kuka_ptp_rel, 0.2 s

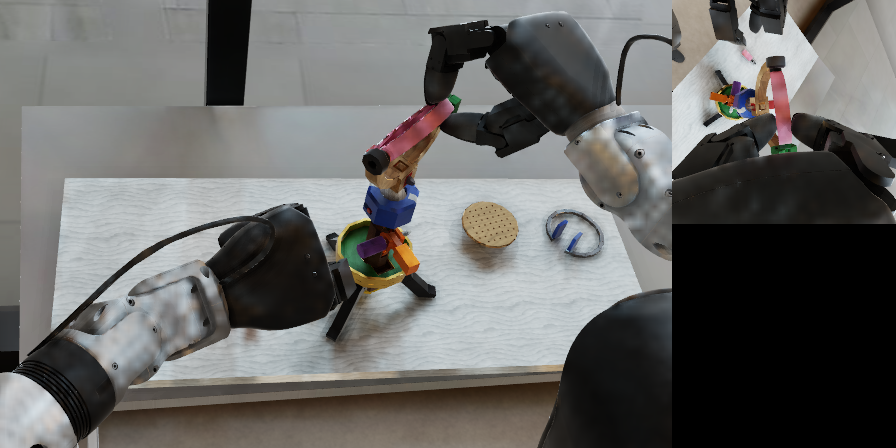R joints -85 -54 63 -21 22 43 -15, 343 11 316, 20 59 -78, 63 53 56, 11, tips -18 90 121, -16 109 113, -53 60 56. L joints -30 87 -46 -26 53 -11 30, 280 127 172, 65 -10 -76, 2 -99 15, 28, tips 3 64 128, 2 99 131, 42 40 58. Camera -135 202 780, 61 -16 -78, -8 -99 14

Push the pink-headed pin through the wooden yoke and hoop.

R: GRIP(0.0)
L: PTP_REL {A1 2.84, A2 1.52, A3 0.93, A4 -2.62, A5 5.54, A6 5.32, A7 5.62}
L: GRIP(34.4)
